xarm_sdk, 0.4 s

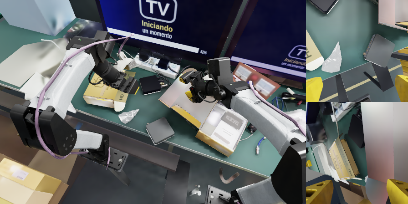R 337 25 210, 37 68 -64, -28 -57 -77, 60. L 229 242 230, 25 -37 -89, -24 -92 32, 84. Camera -123 -3 750, 52 20 -83, 35 -94 0
right.set_servo_cartesian([336.5, 25.0, 209.6, -129.5, -1.2, -27.5])
right.set_gripper_position(536)
left.set_servo_cartesian([229.5, 241.8, 230.1, 160.5, -18.9, -8.4])
left.set_gripper_position(754)

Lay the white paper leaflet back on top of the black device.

right.set_servo_cartesian([263.3, 19.1, 221.4, -127.5, 0.2, -31.3])
right.set_gripper_position(540)
left.set_servo_cartesian([238.9, 215.0, 226.2, 160.4, -18.7, -8.2])
left.set_gripper_position(761)
